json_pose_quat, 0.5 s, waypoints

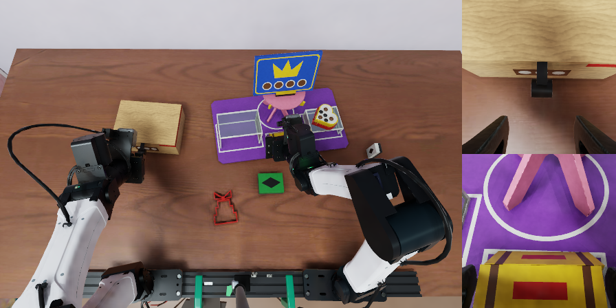R 410 -128 25, 74 13 -67, 16 -99 -2, 89. L 309 285 114, 60 -4 -80, -8 -100 0, 45. Camera 67 36 793, 35 -1 -94, 0 -100 1
{"right": {"position": [0.410, -0.128, 0.025], "rotation": [0.040, -0.910, -0.068, -0.407], "gripper": 0.089}, "left": {"position": [0.309, 0.285, 0.114], "rotation": [0.011, 0.947, -0.036, 0.320], "gripper": 0.045}}

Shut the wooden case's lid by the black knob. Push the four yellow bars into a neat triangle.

{"right": {"position": [0.405, -0.130, 0.025], "gripper": 0.031}, "left": {"rotation": [0.011, 0.947, -0.037, 0.320], "gripper": 0.046}}
